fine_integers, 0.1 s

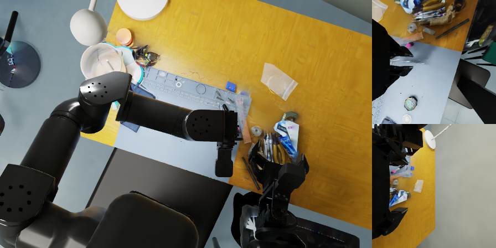R 364 -217 250, 82 14 -56, 15 -99 -3, 107. L 340 -76 40, 0 0 -100, -42 91 0, 26. Camera 265 10 1281, 4 2 -100, 44 -90 0
36385,-21711,24976,-26840,-1854,-14254,10740,33991,-7601,3986,-6670,30688,-34,2615

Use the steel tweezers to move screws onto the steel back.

36385,-21711,24976,-26840,-1854,-14254,10740,34030,-7627,3649,-6654,30671,-56,2600
